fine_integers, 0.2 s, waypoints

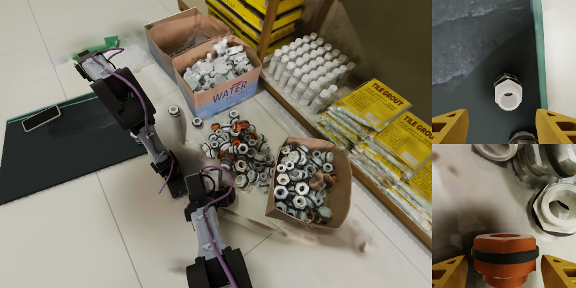R 150 64 36, 62 20 -76, 74 -48 47, 55. L -65 562 137, 5 20 -98, 97 -26 -1, 47. Camera 33 -87 784, 22 41 -89, 89 -46 1
14964,6397,3575,23619,14942,9965,5469,-6511,56231,13682,-23831,-18304,-2375,4743

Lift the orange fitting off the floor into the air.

14868,6213,3299,23617,15025,9858,5439,-6512,56219,13653,-23834,-18309,-2377,4748
